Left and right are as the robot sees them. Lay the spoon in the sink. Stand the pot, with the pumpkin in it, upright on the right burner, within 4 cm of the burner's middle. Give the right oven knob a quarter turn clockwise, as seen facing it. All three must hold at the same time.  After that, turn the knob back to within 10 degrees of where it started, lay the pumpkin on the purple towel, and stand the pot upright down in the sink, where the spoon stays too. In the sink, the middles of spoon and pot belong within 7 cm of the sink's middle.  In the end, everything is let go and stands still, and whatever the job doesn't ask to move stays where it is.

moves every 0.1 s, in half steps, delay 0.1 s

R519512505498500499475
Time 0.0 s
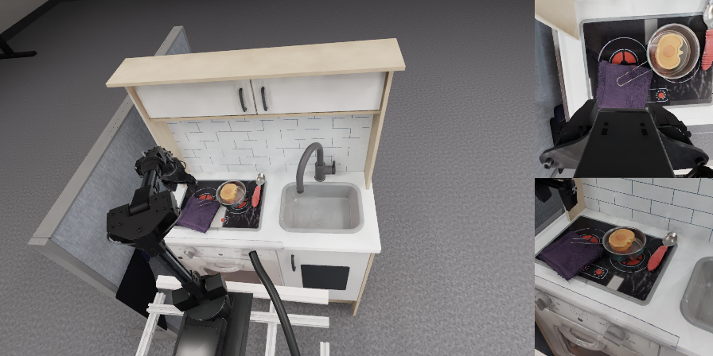C549 R420657380503598518401500517056

R541526504496500499476
R574540512497500501487
R600552518
R604550519496506499500
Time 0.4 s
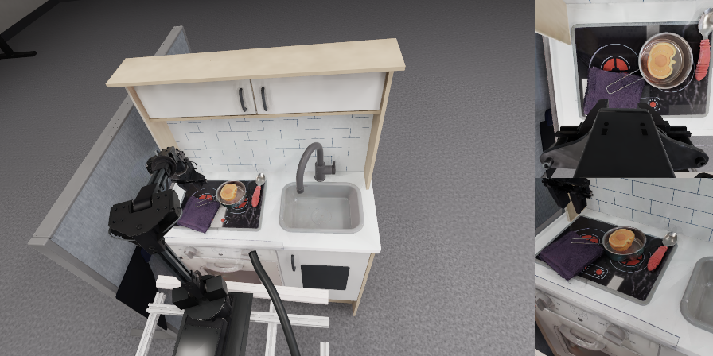C549 R428661383502598519401499513033

R591544519494506500500
R594546522496504500500
R608554525
R607550522
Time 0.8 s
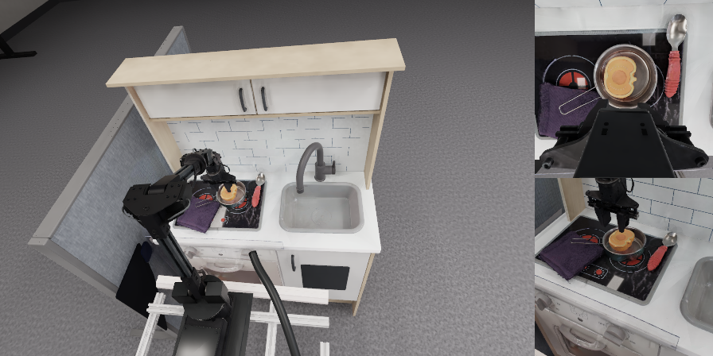C549 R447671388502599517401500513033

R600548513496504500500
R570538507
R549528501
R523514500
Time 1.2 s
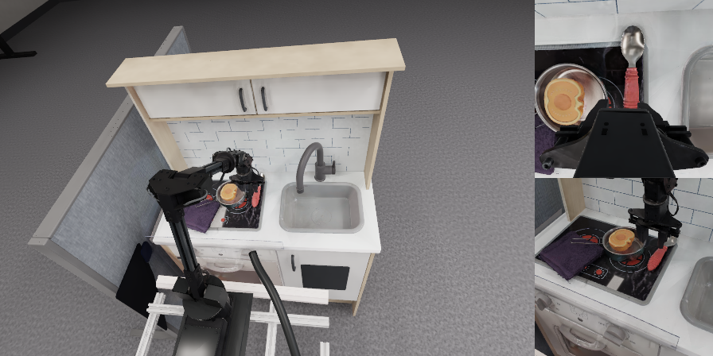C549 R463678392502599515401499514033

R509506499
R503504497
hold
hold
hold
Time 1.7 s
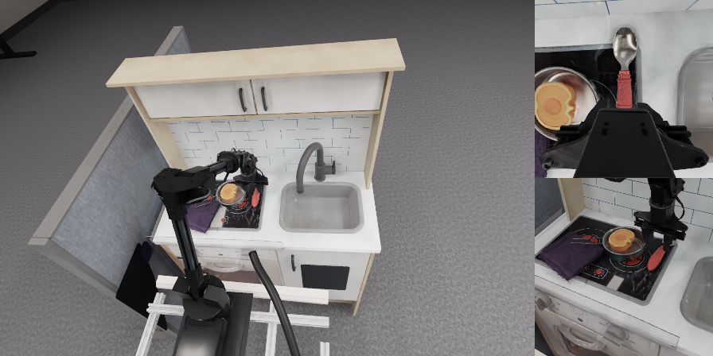C549 R465679392502599516401499515033

hold
R500516500
R500528500
R499540502
R499544502
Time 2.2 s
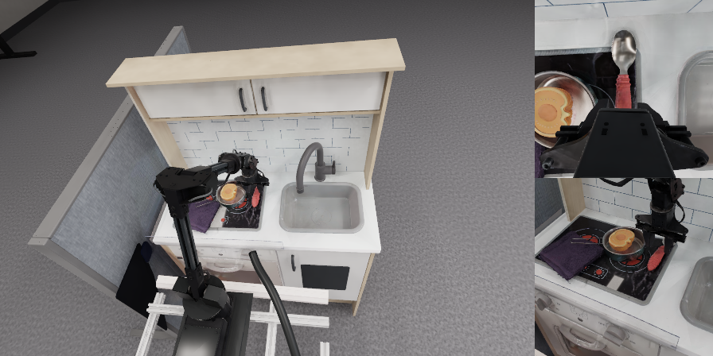C549 R465682394503598517401500515033

R497538501
R496532499
R498518499
R496508499
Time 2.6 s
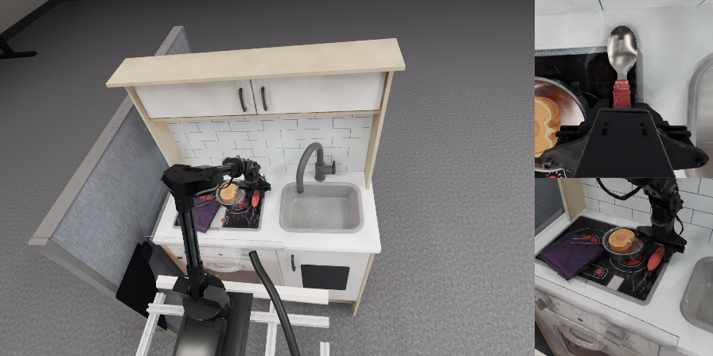C549 R466689394503599516401500515033

R496502500498500499468
R496500500498500499468
R496500499500500500478
R498500499500500500478
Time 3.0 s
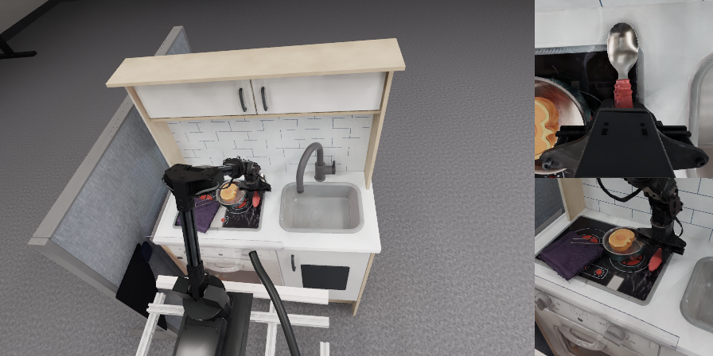C549 R466689394502599516401500515022

R500500500500500500478
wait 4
R503474499
R506448500
R523450479500504500490
R539458459503508499490
R568474436503514499490
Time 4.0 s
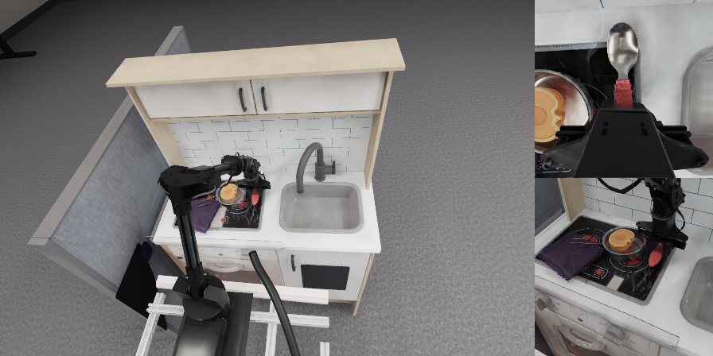C549 R467684391502599515401500516022

R590488418503516499490
R587492421503518499490
R578492433503518499490
R582496441502516501490
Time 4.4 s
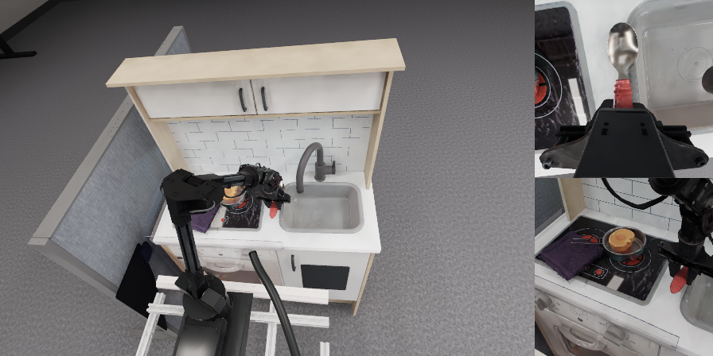C549 R482682376503599513403500523022

R594500443500516500490
R612502456500520500490
R624500475502520501490
R617506501499516502490
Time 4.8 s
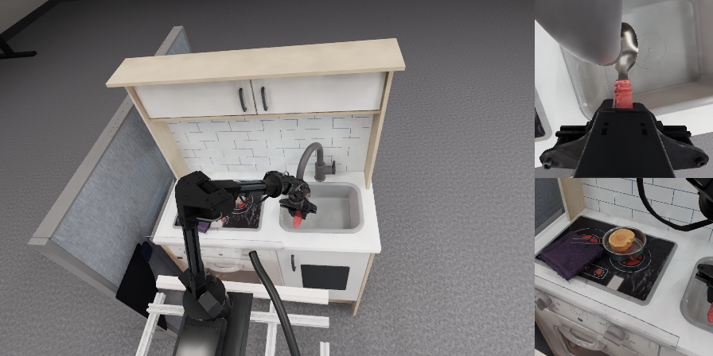C549 R501682368506599514405501532022

R604510517499514502490
R582530526500510500490
R564548524500508500490
R536578513
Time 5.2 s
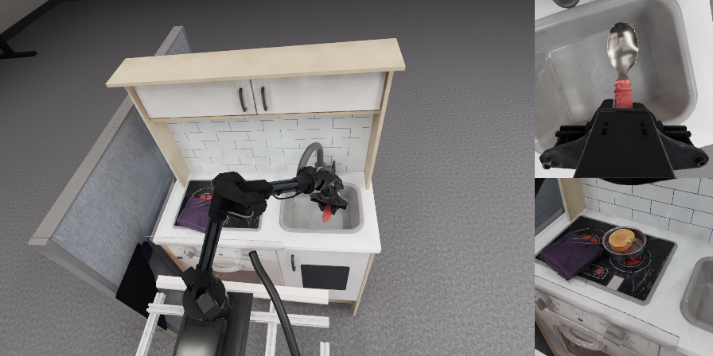C549 R520685372507599515408501539022

R516596508500502500490
R503584503
R500562500
R501540503
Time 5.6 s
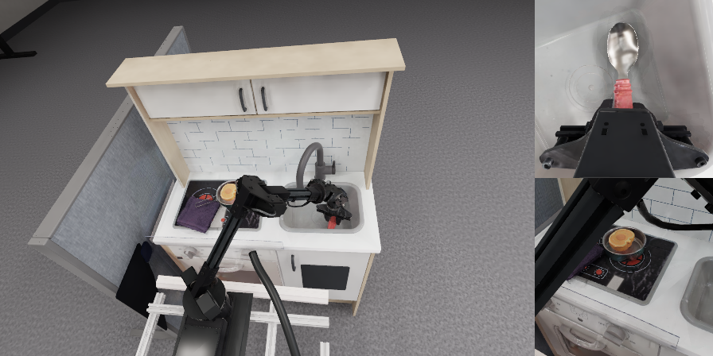C549 R523702373507599513409501541022

R503528503
R501514503502500501524
R502504505502500501524
R503500503500498500519
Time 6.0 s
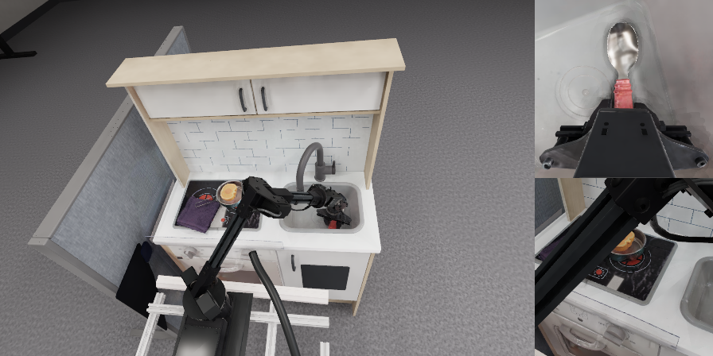C549 R523706373506599513409500541034

hold
hold
hold
hold
hold
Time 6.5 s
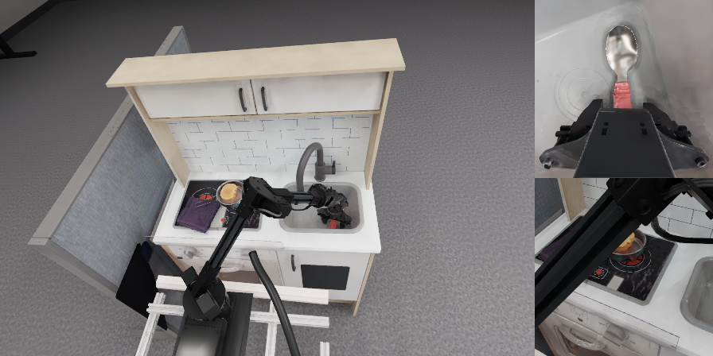C549 R524706374507599513409501541045

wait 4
R498474495
R493450491
R490416488500502500500
R487386489
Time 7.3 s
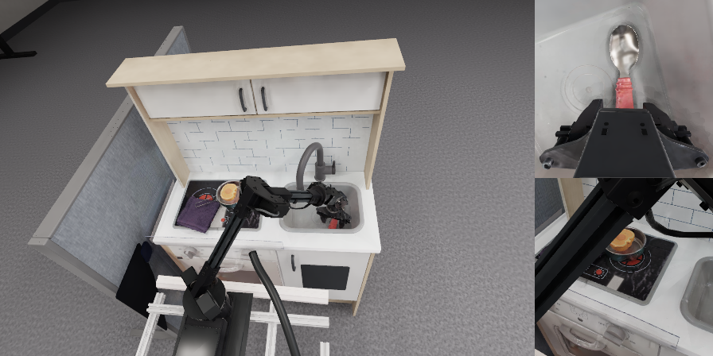C549 R522702373505599513409500540045

R463394484501508498500
R435414480499510497500
R422444475498512499500
R421464482499510497500
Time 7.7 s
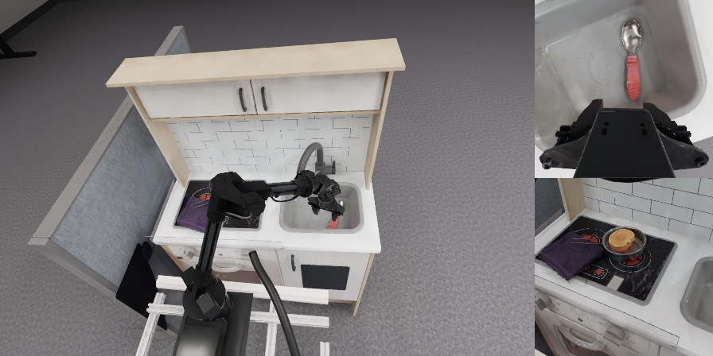C549 R514684368505599512411499546045

R403472492498516499500
R387470501500522500500
R377474514499520502500
R374480524497522501500
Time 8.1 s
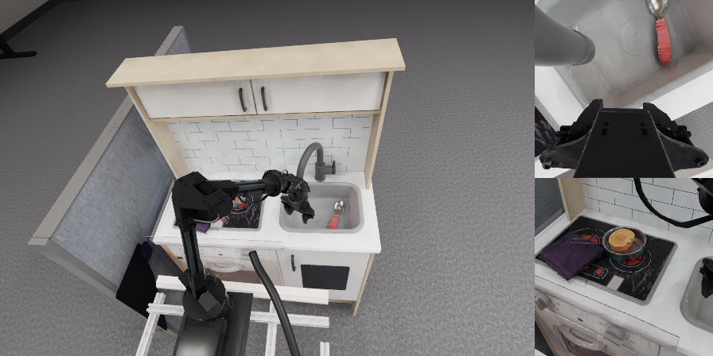C549 R494679366505600509420499560045

R393486524497518501500
R408490524497512501500
R405488533497520501500
R390486545499522502500
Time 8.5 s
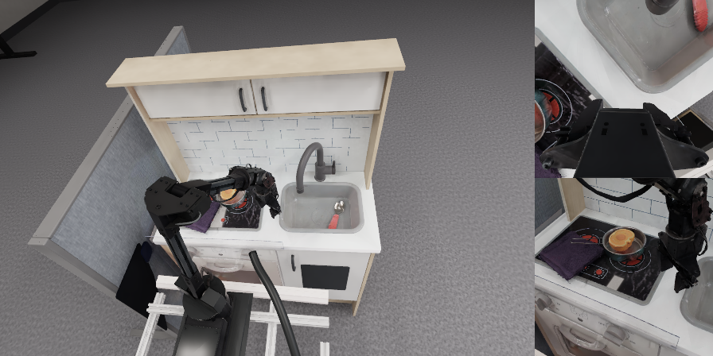C549 R474677372504600506432498574045

R385490547497520503500
R387498541495518502500
R386500543497522503500
R382502544496524505500
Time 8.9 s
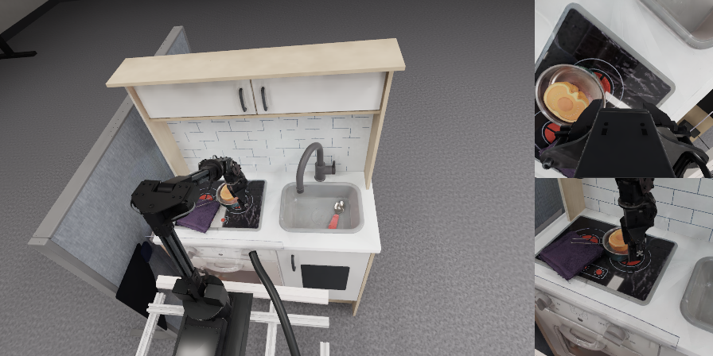C549 R453675380503600504449498586045

R387506535496520505500
R394512527496518505500
R419510517497512503500
R445510510497506501500
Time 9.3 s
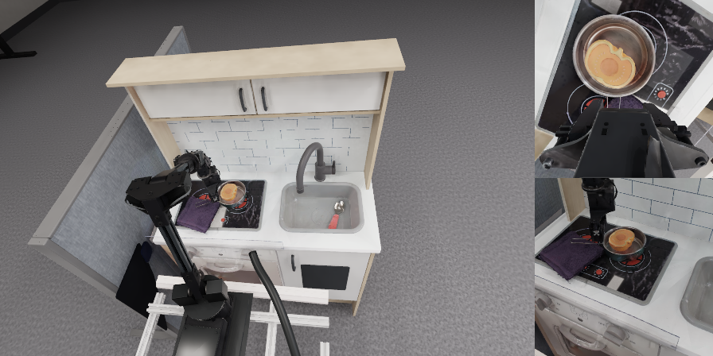C549 R433676388500600502463498593045

R473504503
R488502498
R495500496
R497500497
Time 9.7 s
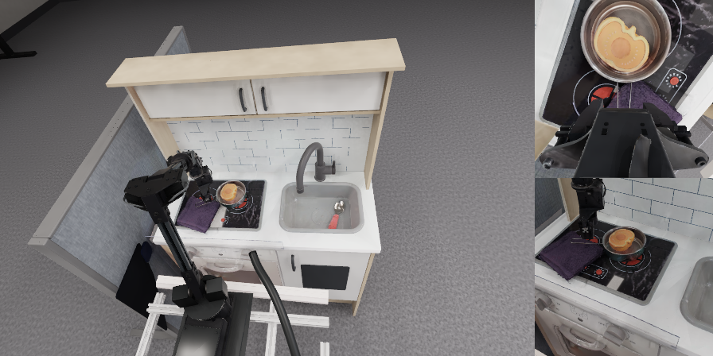C549 R428677389500600501464499593045

R497500497
R496500499
hold
hold
hold
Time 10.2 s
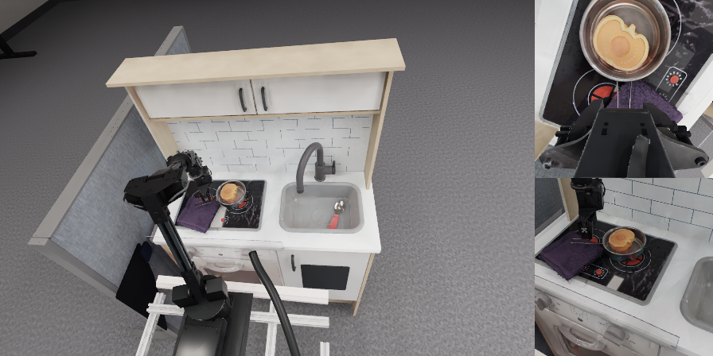C549 R428677389500600501465499594045

hold
R501522498500504500500
R501542496
R501548498500504500500
R501548496498506499500
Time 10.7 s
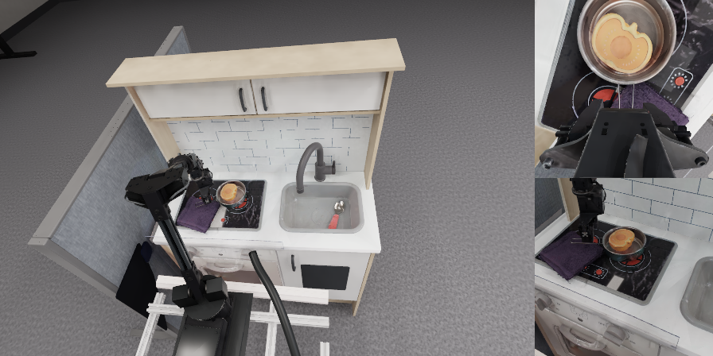C549 R428681389500600502467498594045

R499528497
R499510497
R498502499502500501460
R500502500502500501460
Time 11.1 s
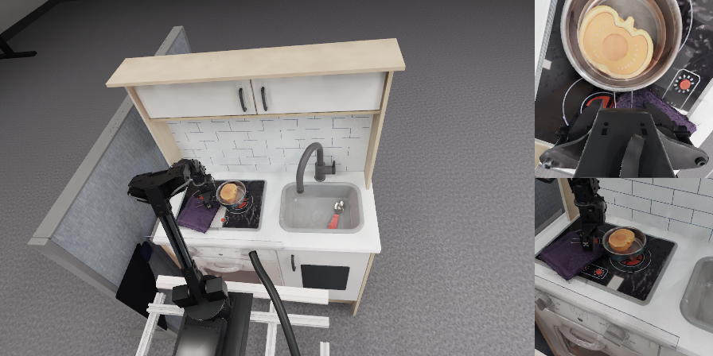C549 R428686389500600501469499595038

R500500500500500500469
R500502500500500500481
R501502498500498500481
R500500500500498500481
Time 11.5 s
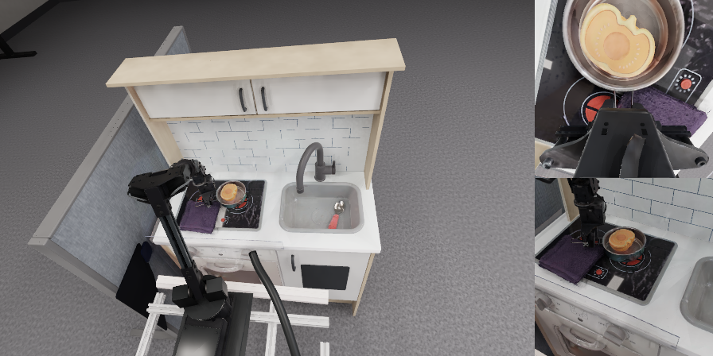C549 R428686389500600501469499595020

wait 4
R505480498503496499490
R508460496503490499490
R517468487500474500490
R525476484504460500490
R531484473504452500490
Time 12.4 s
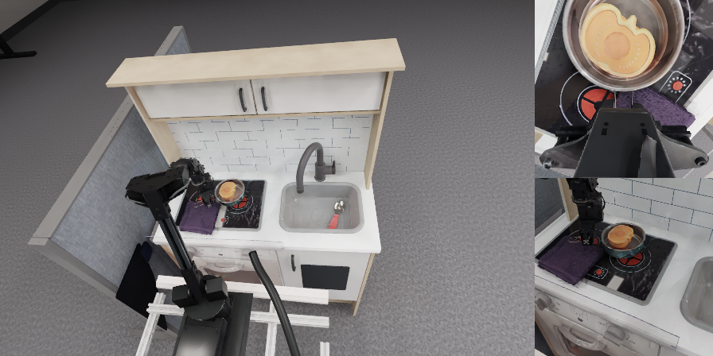C549 R428683386500600500455500590020

R540486472504446501490
R545488476504444500490
R549490477504444500490
R549492477503446499490
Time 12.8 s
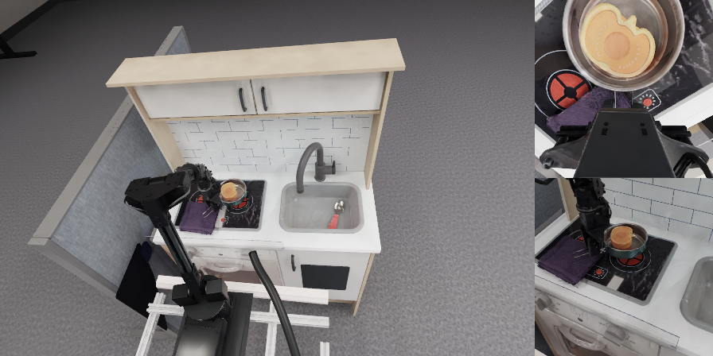C549 R435682379500600499421500561020

R552494481504448500490
R541502487504462500490
R536510490503478499490
R525516496503488499490
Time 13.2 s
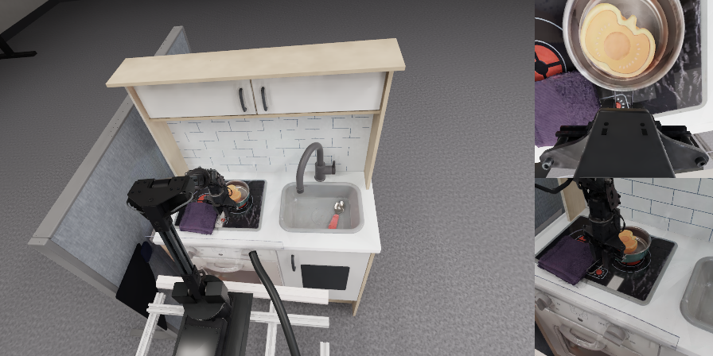C549 R443683375500600500405500531020

R518522498
R511512500500500500514
R506502500498500499514
R508496503500500500511
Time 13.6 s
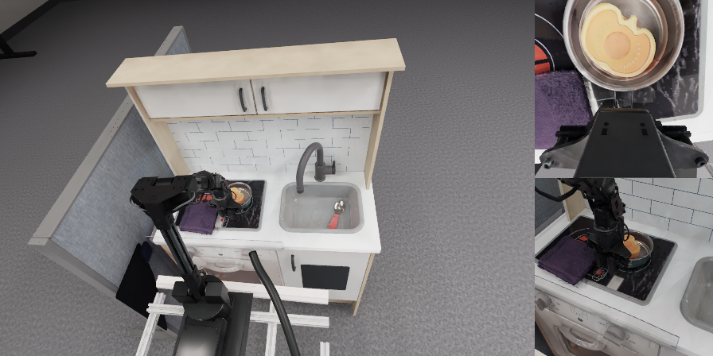C549 R445686374500600501404499527026

R506498502
R506498502
R508498503
R506498500
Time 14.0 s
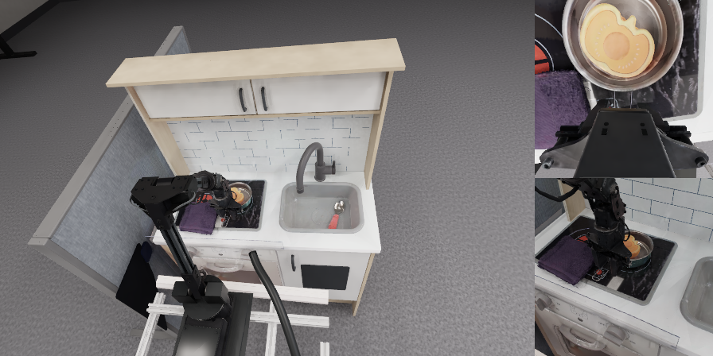C549 R445686374500600501404499527032

hold
hold
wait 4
R498476493
R499450487
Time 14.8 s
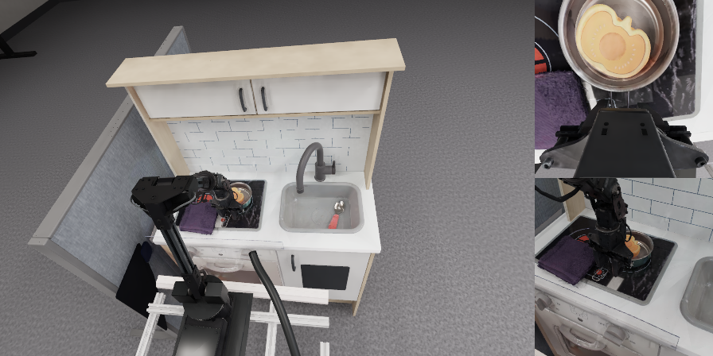C549 R446686374500600500404500527032

R502446460504494500524
R505450434507490498524
R507468411503488499513
R510478410504486500500
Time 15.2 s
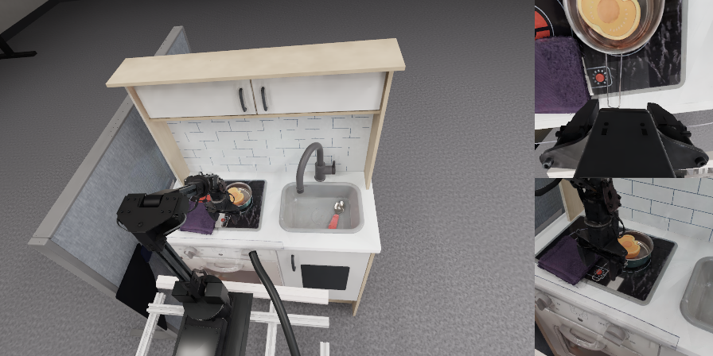C549 R446677364499600500403499522055

R512488404504488500500
R513494402509488499500
R508520433517492495500
R504544461523498496500
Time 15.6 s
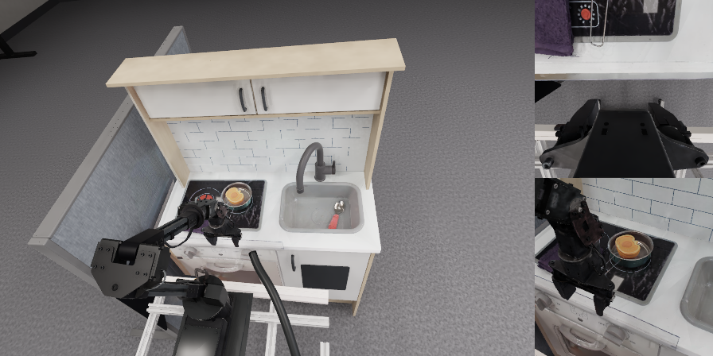C549 R448676345500600503401500511055

R494562487527496495500
R487574500527498497500
R488570504522500493500
R494566500517502487500
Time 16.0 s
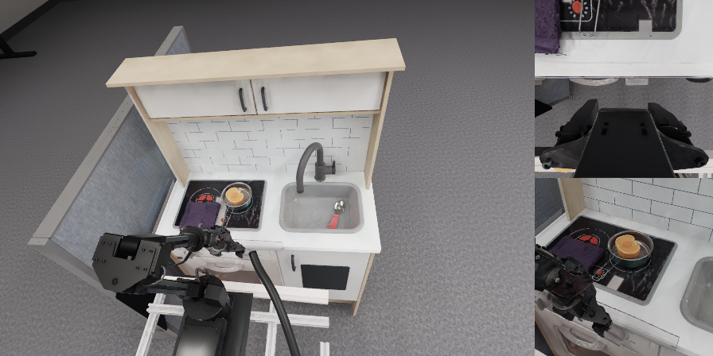C549 R449688344505596526401502511055

R494562511516502474500
R497564514510504461500
R499558508505486440500
R506550507504476425500
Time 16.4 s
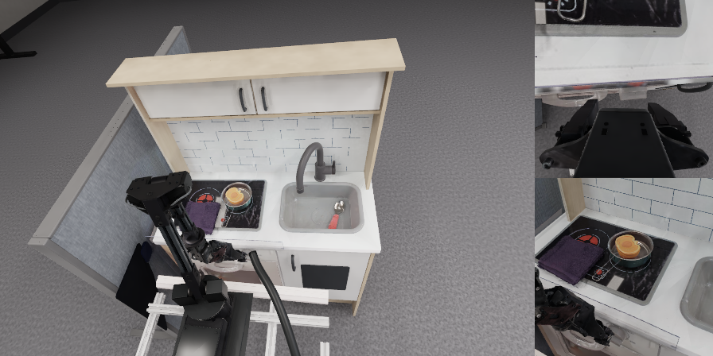C549 R451700347529588538405524519055

R502532505504470427500
R502518501503470433500
R499504504506476455500
R497502503504482472500
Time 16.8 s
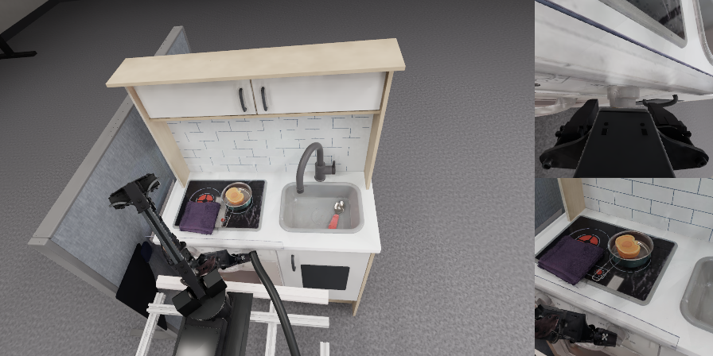C549 R453705348561564547424564511055

R499498504506490485500
R496500505502494494500
R496500505
R497500503
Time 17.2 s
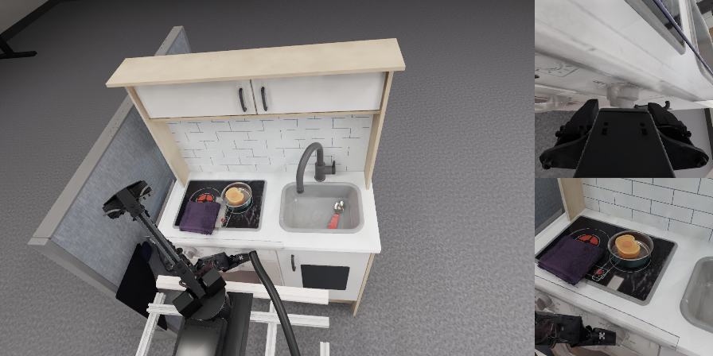C549 R454705348564558551430571507055

R497498503
R497498503
R497500503
hold
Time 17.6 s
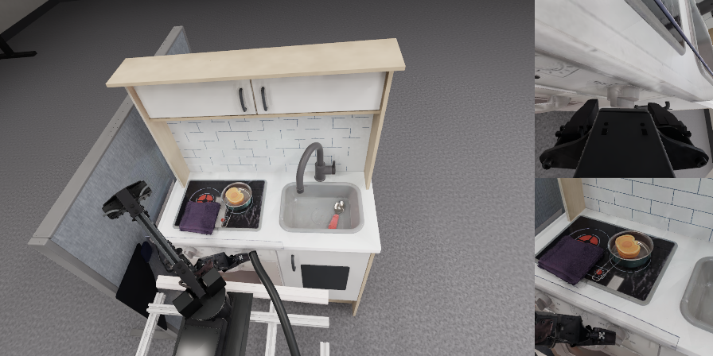C549 R453705348564557551430571507055

hold
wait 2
R505506504
R511510506501500503500
R513512505
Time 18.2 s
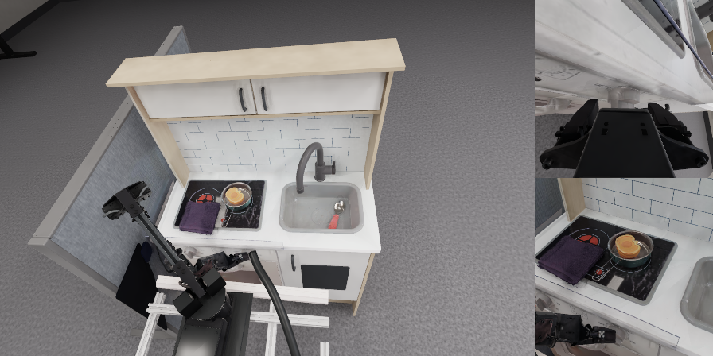C549 R453705349563556553431572506055

R515512506
R514512507
R515512506
R515512506
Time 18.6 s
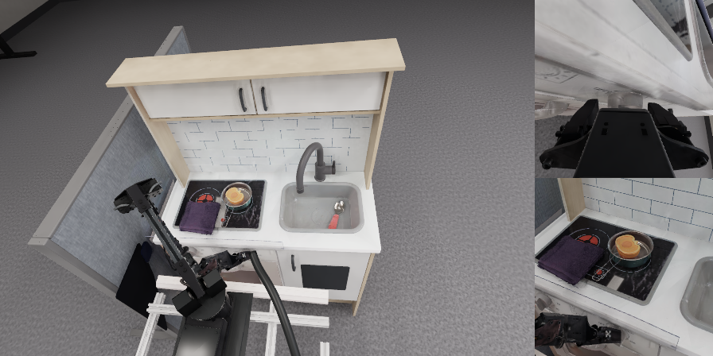C549 R455707351563556554431572506055

R515512506
R511508500
R506504496
R502502501499500502474
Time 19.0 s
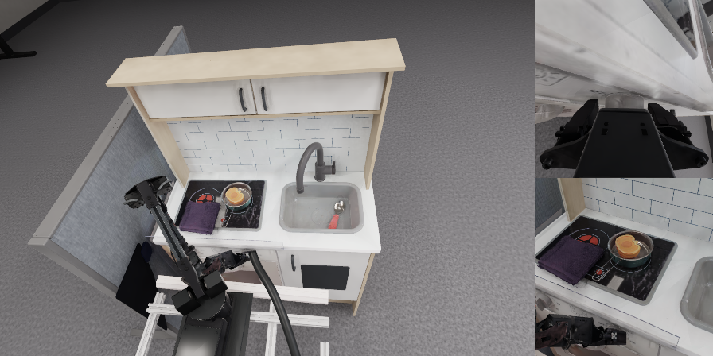C549 R457708351563556553431572507055

R502502501499500502474
R503502499500502500486
R501502498499502502489
R501502498497502501489
